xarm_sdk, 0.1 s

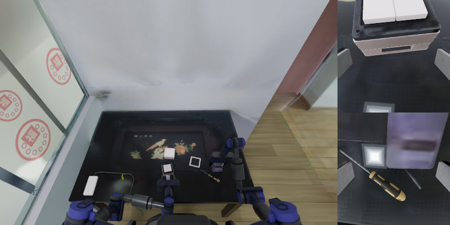R 479 -311 85, -2 9 -100, 4 -99 -9, 90. L 411 68 28, 74 5 -67, 6 -100 -1, 90. Camera -83 25 1316, 67 3 -74, 1 -100 -3
right.set_servo_cartesian([478.8, -311.0, 84.8, -174.7, 1.0, 2.6])
right.set_gripper_position(846)
left.set_servo_cartesian([410.7, 68.0, 27.9, -179.2, -47.6, 2.6])
left.set_gripper_position(847)

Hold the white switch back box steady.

right.set_servo_cartesian([500.3, -183.3, 83.6, -173.3, 0.4, 6.7])
left.set_servo_cartesian([410.7, 68.2, 27.9, -179.2, -47.7, 2.6])
